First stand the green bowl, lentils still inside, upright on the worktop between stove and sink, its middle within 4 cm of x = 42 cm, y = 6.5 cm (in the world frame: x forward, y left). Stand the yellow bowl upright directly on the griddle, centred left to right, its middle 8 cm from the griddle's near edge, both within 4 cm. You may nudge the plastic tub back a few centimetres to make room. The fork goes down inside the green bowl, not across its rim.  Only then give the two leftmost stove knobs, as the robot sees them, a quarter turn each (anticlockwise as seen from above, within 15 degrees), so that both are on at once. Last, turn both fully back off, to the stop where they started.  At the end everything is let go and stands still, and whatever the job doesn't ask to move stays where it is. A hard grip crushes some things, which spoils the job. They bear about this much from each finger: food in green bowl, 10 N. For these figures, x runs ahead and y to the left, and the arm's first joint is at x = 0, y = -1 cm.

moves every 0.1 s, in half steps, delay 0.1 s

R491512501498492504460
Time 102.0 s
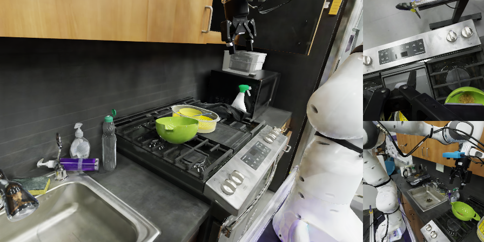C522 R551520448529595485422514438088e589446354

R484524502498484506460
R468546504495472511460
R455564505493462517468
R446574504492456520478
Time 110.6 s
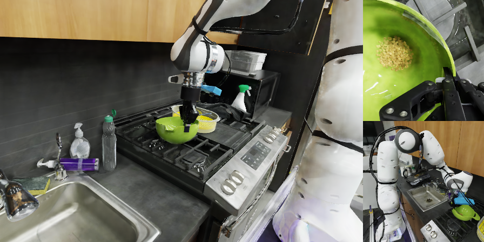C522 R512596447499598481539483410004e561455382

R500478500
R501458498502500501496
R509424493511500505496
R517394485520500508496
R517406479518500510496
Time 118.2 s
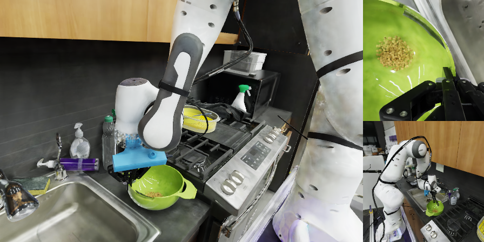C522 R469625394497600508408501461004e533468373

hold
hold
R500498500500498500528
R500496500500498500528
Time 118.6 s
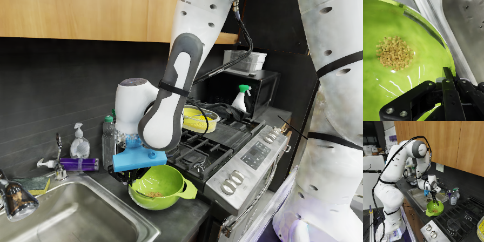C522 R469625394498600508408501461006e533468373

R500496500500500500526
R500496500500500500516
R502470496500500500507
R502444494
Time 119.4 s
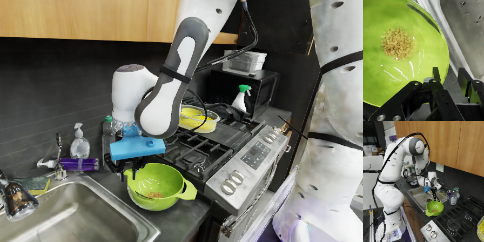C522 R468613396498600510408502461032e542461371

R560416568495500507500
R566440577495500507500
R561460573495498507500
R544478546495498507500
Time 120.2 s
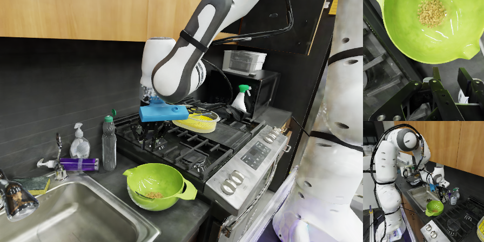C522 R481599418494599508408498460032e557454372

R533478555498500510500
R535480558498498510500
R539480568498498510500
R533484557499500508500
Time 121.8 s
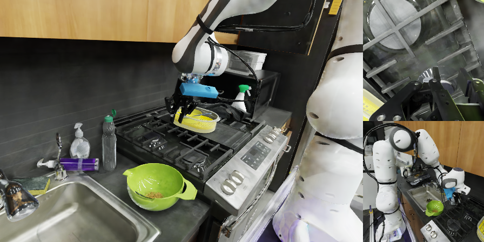C522 R503589458484598507409488460032e566453379

R526510578499500508500
R526512582499500508500
R530510590499500508500
R525510575497500507500
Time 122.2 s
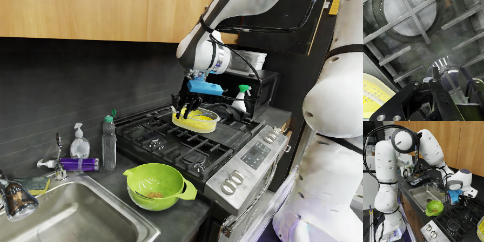C522 R508589468481598507410486459032e566455383

R527512581497500507500
R528512583498500510500
R531512593498500510500
R524512577499500508500
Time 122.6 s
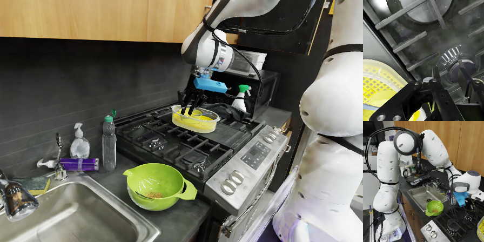C522 R513588479479598506410483459032e567457388

R526514582499500508500
R526514584498500510500
R530512595498500510500
R525514580499502508500
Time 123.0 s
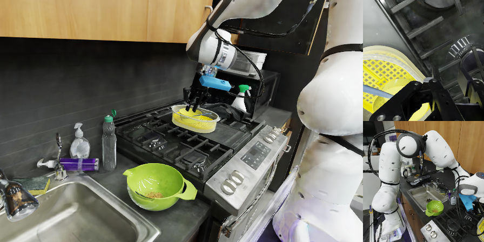C522 R517587487477597506411482459032e567459393

R528516585499502508500
R527518587498500510500
R530518595500500511500
R525518582500500511500
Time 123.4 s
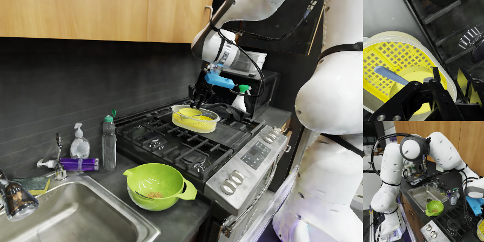C522 R523587499475597505411480459032e568463399

R528522585501502509500
R528524589499502508500
R528526594499500508500
R524526583499500508500
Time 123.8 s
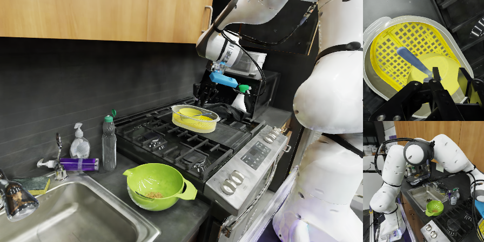C522 R529587510474596505412478459032e570467405

R522530578501500509500
R517530570501500509500
R513530562501500507500
R512528555500502506500
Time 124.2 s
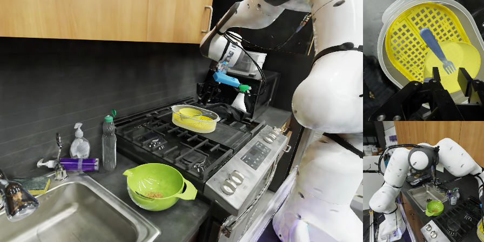C522 R533588518473596505412477458032e570472410

R508526549500502506500
R508526542500502506500
R508524538501500507500
R507524535501500507500
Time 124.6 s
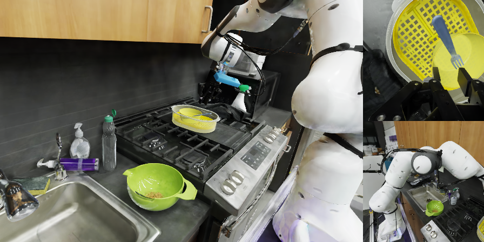C522 R534589523472596505412477459032e571475413

R508524534501500507500
R506524533500502506500
R504522528500502506500
R502522522500502506500
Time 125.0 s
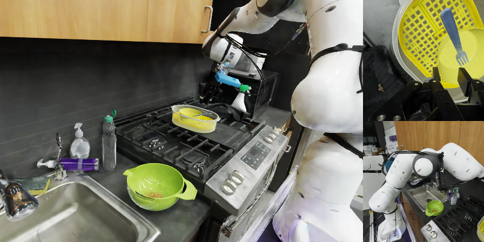C522 R535590526472596505412476459032e571477415

R501522518
R500520515
R501520513
R502518512
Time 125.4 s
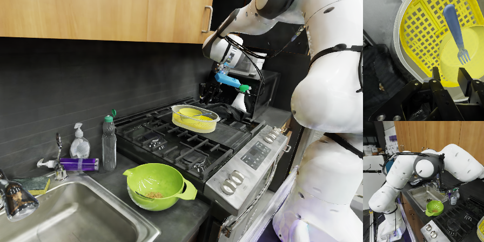C522 R535590526471596505412476459032e571479416

R501514509
R500506506
R498500504
R497496501
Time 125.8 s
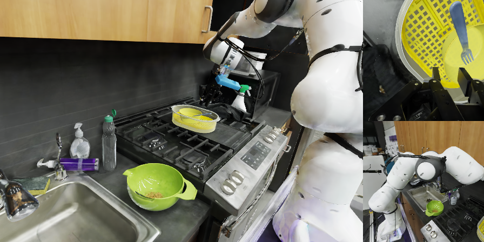C522 R536593528470595505412474460032e571480418

R498496499
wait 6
R497516497
R493532497498498499500
R491548496
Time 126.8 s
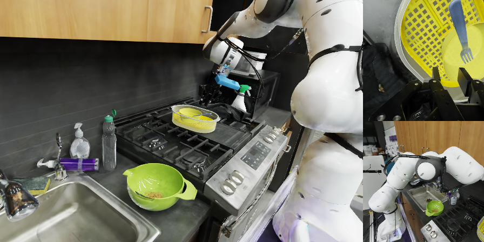C522 R535593528469595505412474459032e571481418

R489556500496498498500
R490556504
R491540511
R491532516
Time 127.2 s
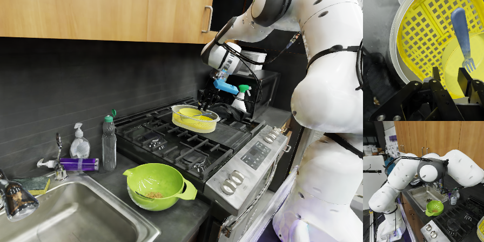C522 R534600525470595501413473459032e570483419

R491526516
R491524516
R490526513500500500500
R490526513
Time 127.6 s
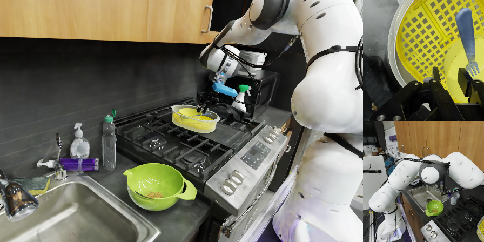C522 R533603526471596501413474459032e570485420

R490528513
R492524514
R492518514
R494512515
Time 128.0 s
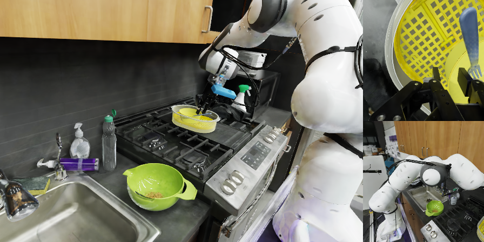C522 R533606526471596500413473459032e569487422

R495508513
R495508513
R495508511
R499506508
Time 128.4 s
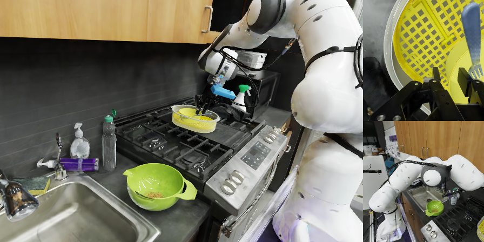C522 R532606526471596501413473459032e569488422

R500504504
hold
hold
hold
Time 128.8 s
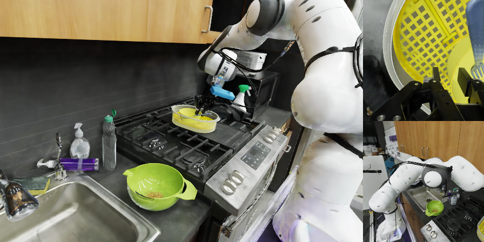C522 R532607527470596501413474459032e569489423

hold
hold
hold
hold
R501498498498500499468
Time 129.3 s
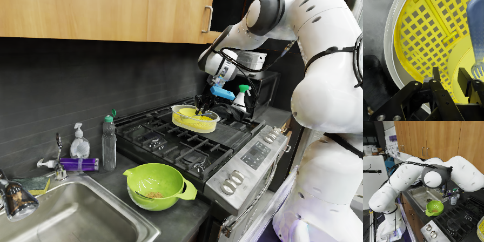C522 R532607528470595501413473459032e569489423

R501498498500500500468
R501498498500500500472
R501498498500500500481
R503498499501500498491
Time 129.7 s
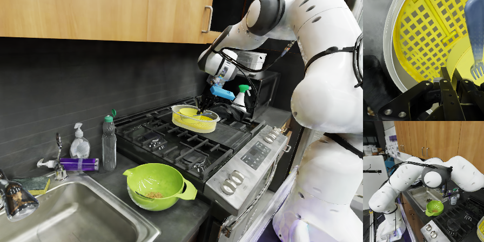C522 R532607528470595501413473459006e569489423

R503498497
R503482497
R503464497
R506438496
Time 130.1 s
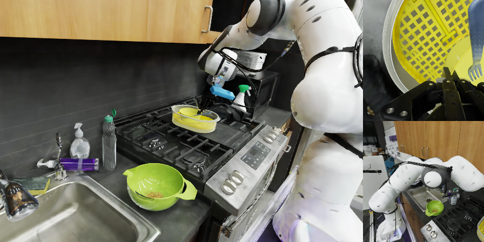C522 R532606528470595502413473459003e569488422

R510418491
R521402481
R531394467494498498497
R532422465493498497497
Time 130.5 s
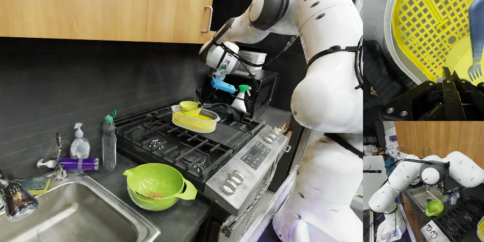C522 R532596530469595504413473459003e570485420

R525452465493498497497
R517480468493498495497
R511498472493498495497
R510504476493498495497
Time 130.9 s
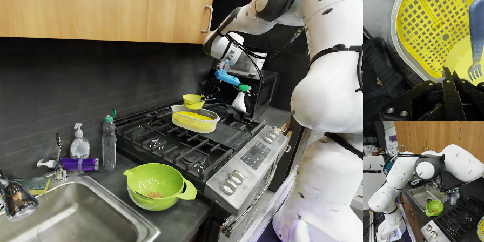C522 R534588528469595504413473460003e572479417

R508500480495498496497
R507496483
R505492489
R503492493
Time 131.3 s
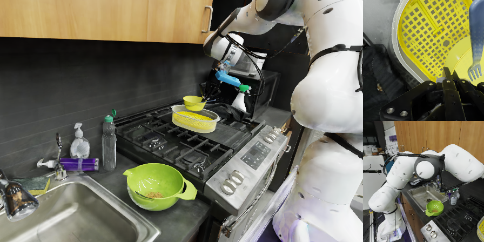C522 R535589526470595501413473460003e572479417

R502494496
hold
hold
R499504502
